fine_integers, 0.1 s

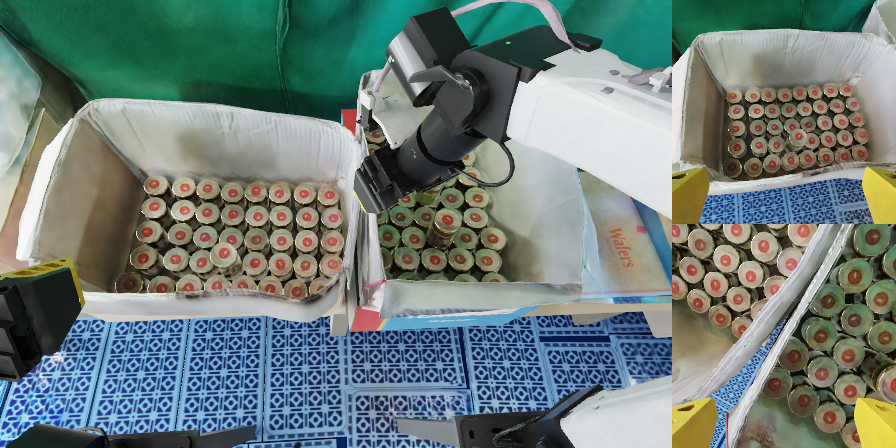R 326 -99 464, 20 21 -96, 48 -87 -9, 68. L 165 246 616, 80 -14 -58, -17 -99 1, 80. Camera 53 5 888, 46 -5 -89, -5 -100 3
32599,-9851,46393,-28705,-7211,-3698,6788,16540,24626,61582,27111,-2255,13996,8008

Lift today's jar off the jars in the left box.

31277,-6264,47574,-26826,-10306,-4830,6824,16540,24626,61581,27113,-2274,13980,7952
